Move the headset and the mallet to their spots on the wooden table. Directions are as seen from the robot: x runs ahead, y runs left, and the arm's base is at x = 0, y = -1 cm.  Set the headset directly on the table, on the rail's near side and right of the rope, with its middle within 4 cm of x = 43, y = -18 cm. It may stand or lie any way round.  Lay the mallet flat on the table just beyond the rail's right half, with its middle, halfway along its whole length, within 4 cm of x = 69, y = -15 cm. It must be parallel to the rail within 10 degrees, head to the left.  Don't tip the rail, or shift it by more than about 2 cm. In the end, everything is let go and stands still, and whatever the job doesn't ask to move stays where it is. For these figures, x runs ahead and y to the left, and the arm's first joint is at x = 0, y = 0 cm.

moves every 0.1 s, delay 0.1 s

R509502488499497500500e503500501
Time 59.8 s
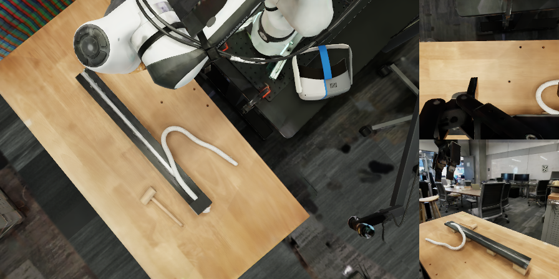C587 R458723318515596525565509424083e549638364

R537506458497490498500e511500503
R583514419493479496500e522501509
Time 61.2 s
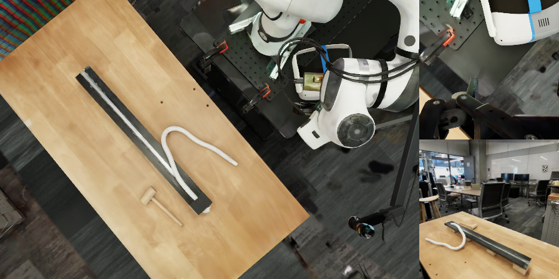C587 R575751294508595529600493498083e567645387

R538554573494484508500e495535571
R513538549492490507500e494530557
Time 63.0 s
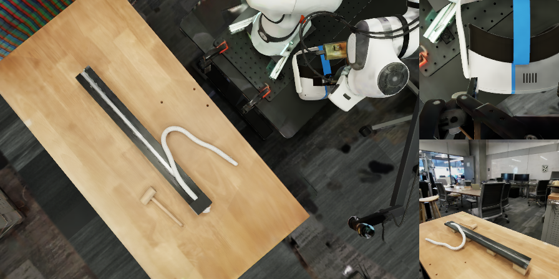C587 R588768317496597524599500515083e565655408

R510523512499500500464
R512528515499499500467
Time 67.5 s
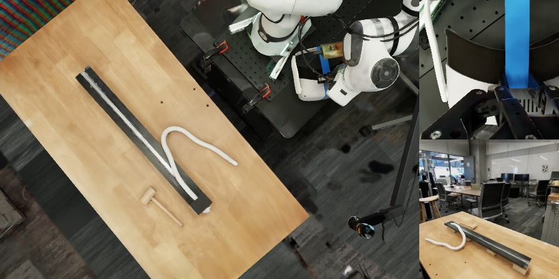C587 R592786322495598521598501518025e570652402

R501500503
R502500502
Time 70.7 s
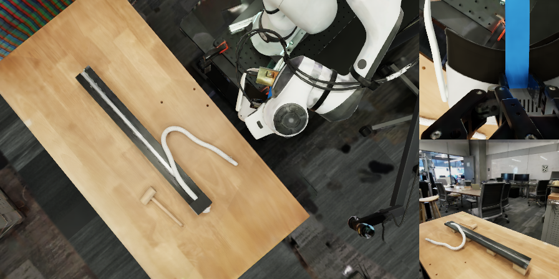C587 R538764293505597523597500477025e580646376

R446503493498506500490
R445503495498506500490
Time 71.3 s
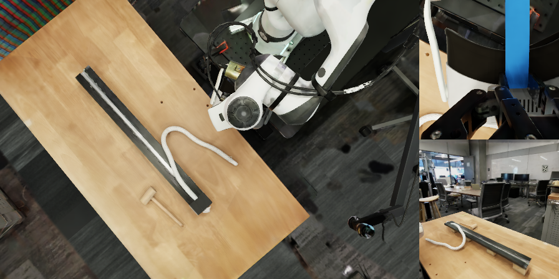C587 R517764296509597522593500464025e574643366

R445506501499505501490
R445506502498505501490
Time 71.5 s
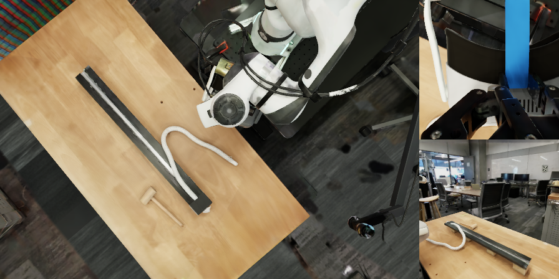C587 R510765297510597522591500459025e571642363

R444507503498505500490
R444507504498505500490
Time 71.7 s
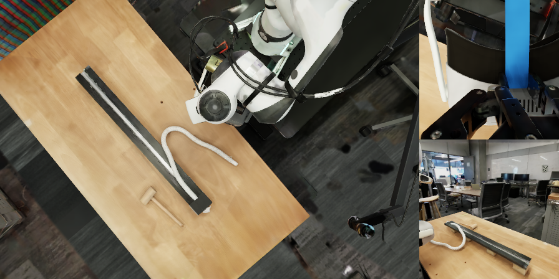C587 R504765299510597522590500456025e568641360

R444508506498505501490
R443509507499505501490
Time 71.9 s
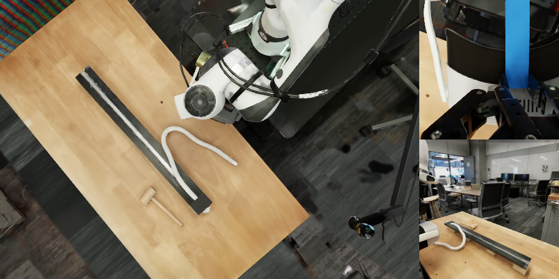C587 R497766301512597521588500452025e564640358

R444509507499505501490
R444509507499505501490
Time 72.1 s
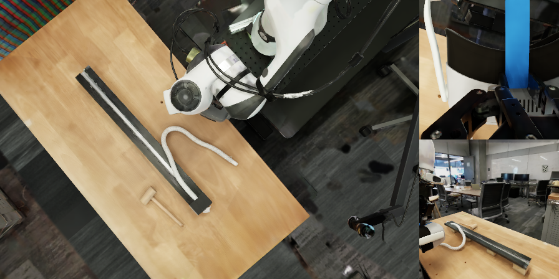C587 R490766303512597521586500448025e560639356

R443510508498505501490
R443510508499505501490
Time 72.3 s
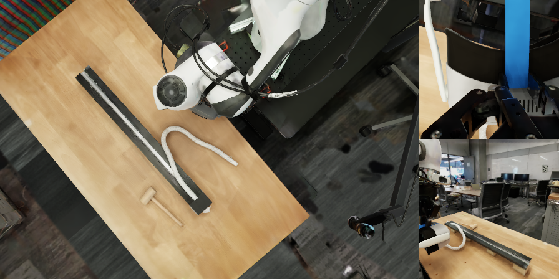C587 R484767305513597520584500445025e555639354

R442511509499506501490
R442511510499506501490
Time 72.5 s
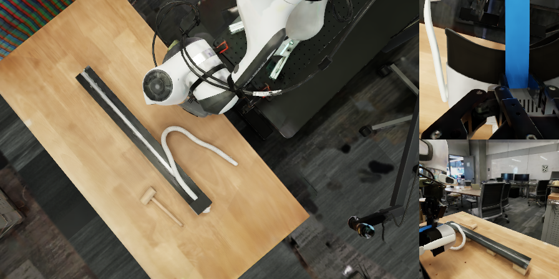C587 R477767307514597519581499442025e550638353

R442512509499506502490
R442512510499506502490
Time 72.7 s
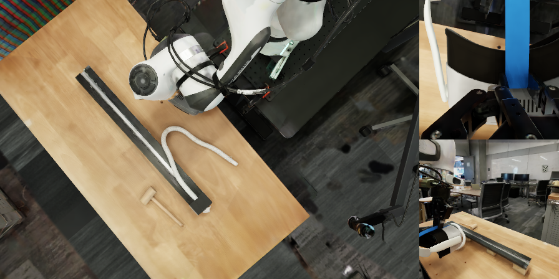C587 R470768309516597518579499439025e545638352

R442513510500506502490
R443513511500506502490
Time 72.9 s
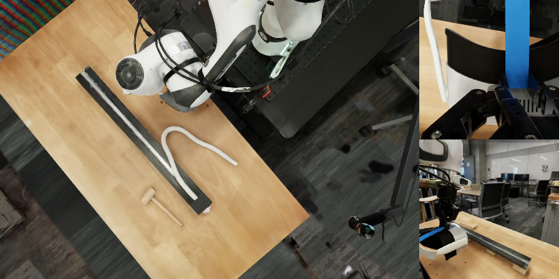C587 R463768312516597517577499436025e539639352

R442515511500507502490
R442517511501507502490
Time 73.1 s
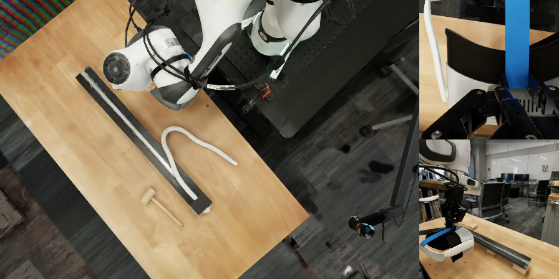C587 R456769314517597516575498433025e534640352

R443519511501507502490
R449529510501506502490
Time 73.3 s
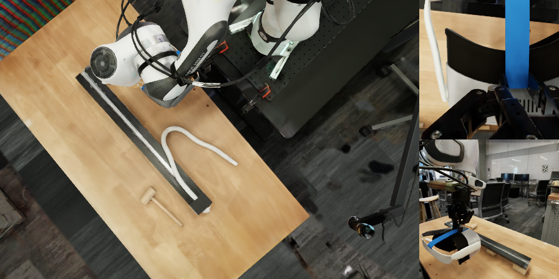C587 R449770316517597515572498431025e529641352

R455539508501506502490
R461545506501505502490
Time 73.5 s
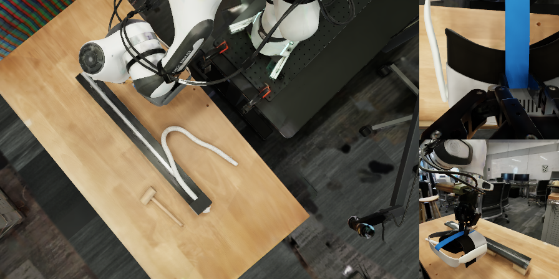C587 R443772318518597515570498428025e523642352

R470552503501503502490
R478556500501501502490
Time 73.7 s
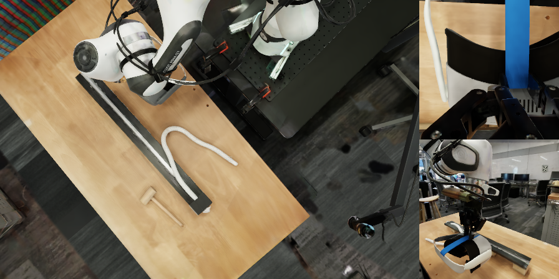C587 R439777320519597514568498426025e517645351

R484549498502501503490
R487540498502500503490
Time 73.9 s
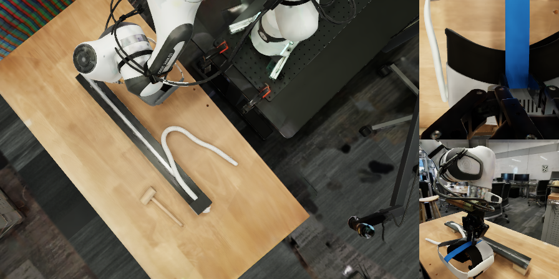C587 R438784320519597514567497426025e512647351

R489531497502500503490
R489523497501499503490
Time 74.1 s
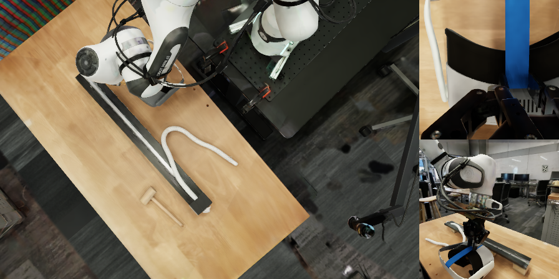C587 R437789320520597514567497425025e508649350

R489519498501499504490
R490517498501499504490
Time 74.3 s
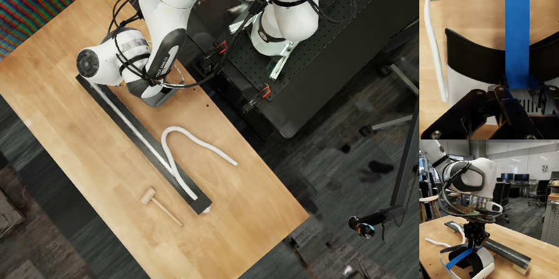C587 R437791320520597514566497425025e506650350

R491516499502499504490
R492514499502499503490
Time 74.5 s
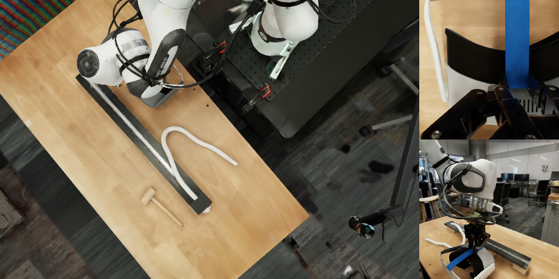C587 R437792320520597514566497425025e506650350

R492513498502499503490
R492511498502499504490
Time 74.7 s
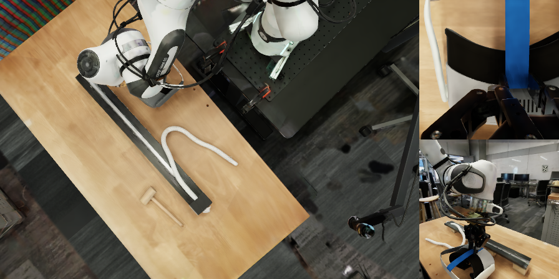C587 R437793320520597514566497425025e505651350

R492511498502499504490
R492508498502499504517
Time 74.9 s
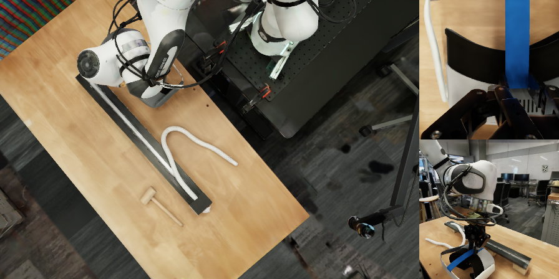C587 R437793320520597514566497425025e505651350

R492506498501499503517
R494501498501499503517
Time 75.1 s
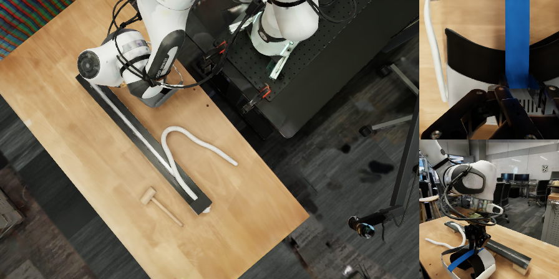C587 R436793320519597514567498426028e505651350

R496497499501500502510
R500489501
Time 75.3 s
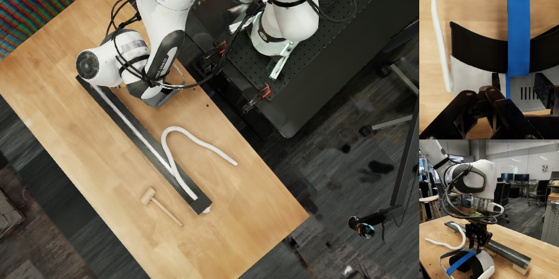C587 R434792319518597514567498426041e505651350

R503480502
R505477502
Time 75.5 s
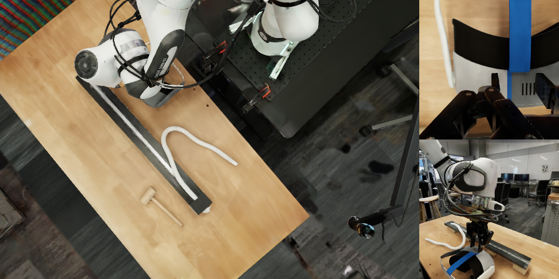C587 R433790319517598514567499426042e506650350

R507476501
R508485500
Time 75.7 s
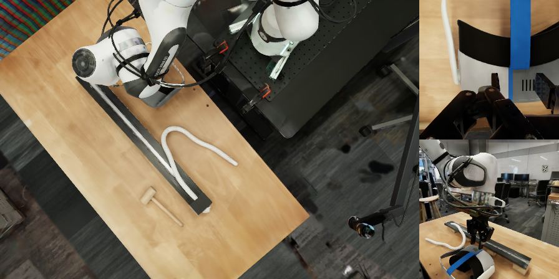C587 R432786319516598515567500425042e508649350

R509494499
R510502499
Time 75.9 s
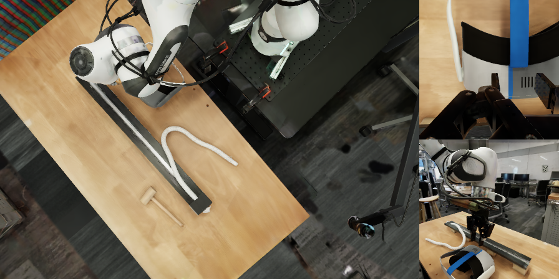C587 R432782320515598515566501425042e510648350

R510506499
R508506499
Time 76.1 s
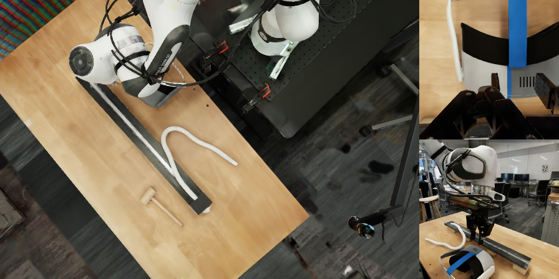C587 R433782319516598515566501425042e511647350

R506506500
R503504501
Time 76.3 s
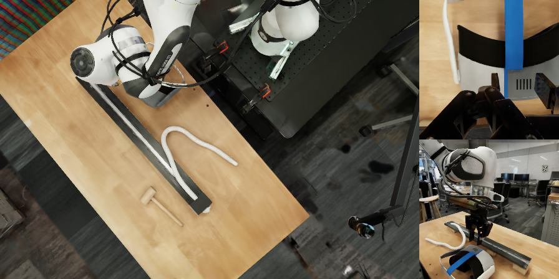C587 R434782319516597515566500425042e511647350

R501503501
R499502501
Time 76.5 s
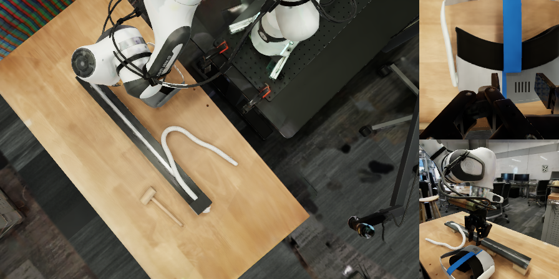C587 R435783319517597515566500425042e511647350

R498501500
R498501499
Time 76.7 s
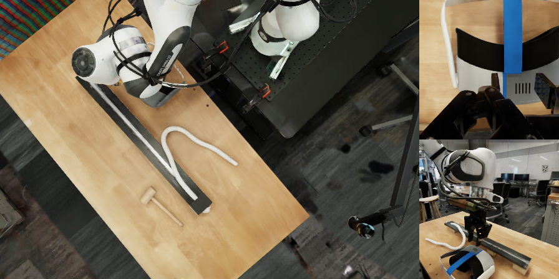C587 R435783319517597515567500425042e511647350

R498501499
R498501499
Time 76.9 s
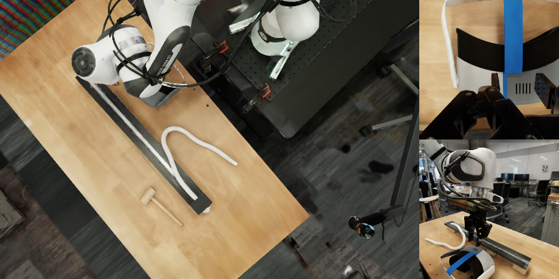C587 R435783320517597515567500426042e511647350

R498501499
R498501499
R498501499
R498501499
R498501499
R496501494499497501500e497502498
R492503479499489500500e491505494
R486505457498479500500e483511488
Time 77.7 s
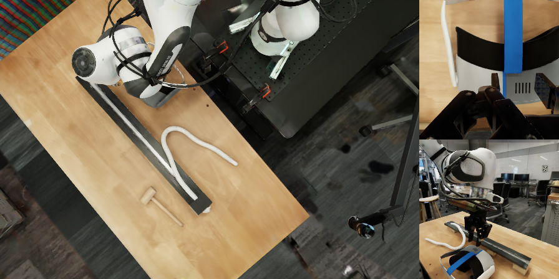C587 R435783319517597515568500427042e511648350

R481509431497467500500e473519480
R478513406496456500500e465528472
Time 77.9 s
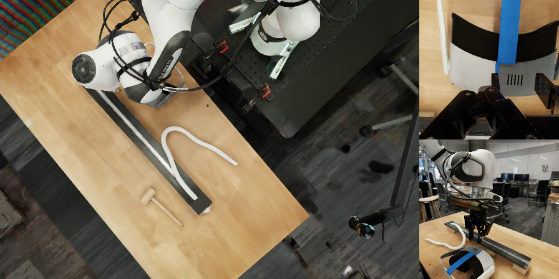C587 R434784312515598515576498435042e509649348

R480518386495447500500e460537465
R485521371493442499500e458545458
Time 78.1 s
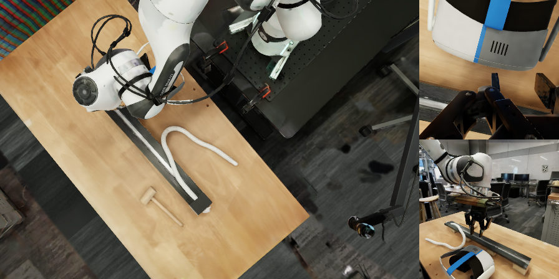C587 R432785298512598515589496454042e505652344

R493524362492439499500e459552454
R502525359492439499500e462557451
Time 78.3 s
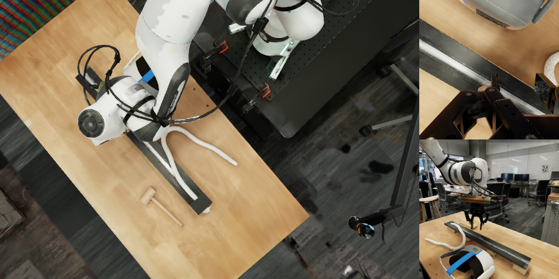C587 R433787278507599514599495484042e501657337

R510524363492441500500e468560451
R516522372492445500500e474561452
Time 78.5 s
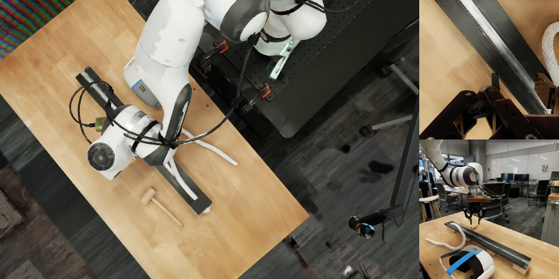C587 R436791256504599510599495516042e497664330

R518520387492451500500e481558456
R516516406493459500500e486553462
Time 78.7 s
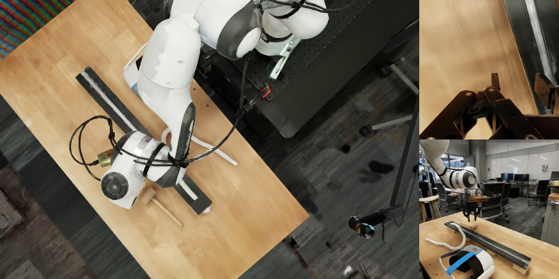C587 R441794236501600506590496544042e494671323

R511512428495468500500e490545470
R503507453497479501500e492534480
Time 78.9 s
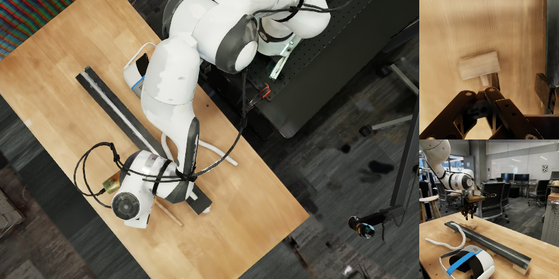C587 R446797222501600502578498563042e493678317

R496502475499488501500e494522490
R491498490501494501500
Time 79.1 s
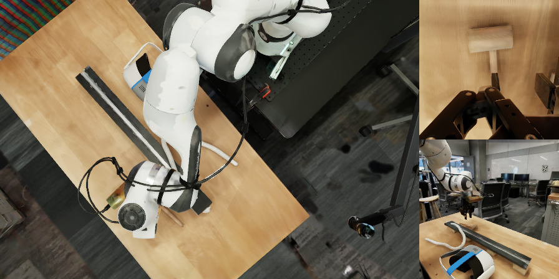C587 R449799214501600499571500571042e492683314

R490496498502497501500
R491494500
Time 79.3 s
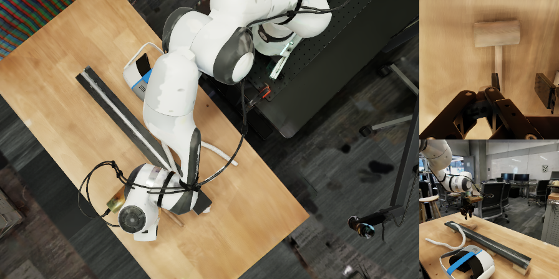C587 R448800213501600499569500573042e492684313

R493494500
R495495501
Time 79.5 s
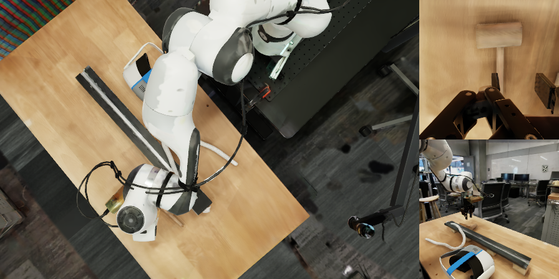C587 R448799213501600499568500573042e492685313

R496496500
R497498500
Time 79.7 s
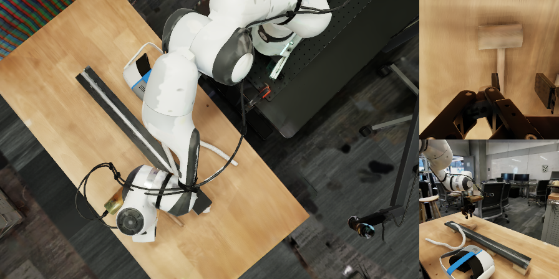C587 R447798213500600500567500574042e492685313

R498500501
hold
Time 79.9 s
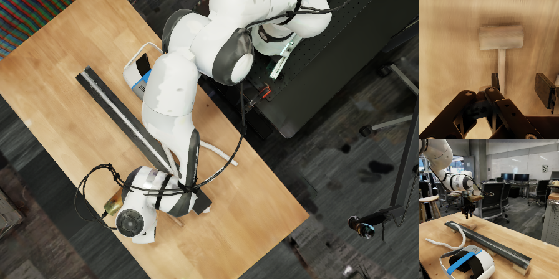C587 R447798212500600501567500574042e492685313

hold
hold
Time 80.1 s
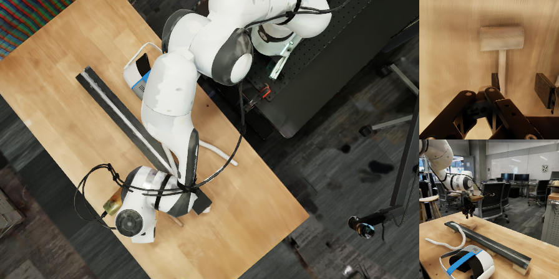C587 R446798213500600501567500574042e491686313

hold
hold
